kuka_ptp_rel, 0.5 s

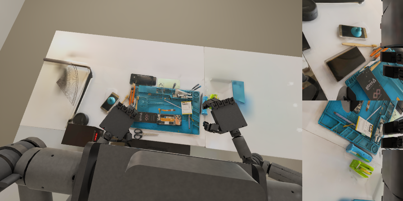R joints 97 -49 13 91 -101 -54 -46, 300 -243 179, 5 11 -99, -94 33 -1, 72, tips -106 -35 153, -141 -110 151, -121 -132 153, -52 -80 42, -35 -102 40. L joints -25 -99 -73 112 -141 -32 11, 209 220 151, 7 26 -96, 96 23 13, 76, tips -107 43 150, -142 125 146, -117 143 148, -47 84 40, -29 104 40. Camera 87 50 1035, 29 4 -96, 14 -99 0

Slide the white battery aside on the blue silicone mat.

R: PTP_REL {A1 18.94, A2 -17.95, A3 -4.42, A4 -15.24, A5 26.88, A6 33.83, A7 -19.85}
R: GRIP(69.8)
R: SET_ring({ring_x 0.3, ring_y 0.2, ring_z 0.9})
L: GRIP(74.8)
